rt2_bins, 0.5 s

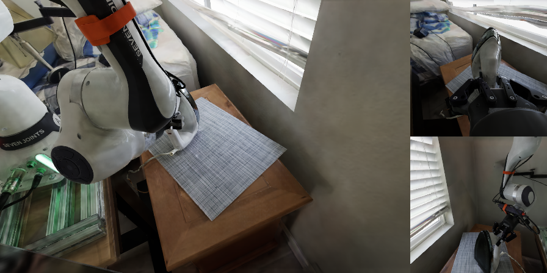R 317 -20 159, 50 69 -53, 81 -59 0, 39. Camera 289 -495 548, 17 65 -74, 91 -39 -15

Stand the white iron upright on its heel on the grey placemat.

0 128 128 128 128 128 128 253
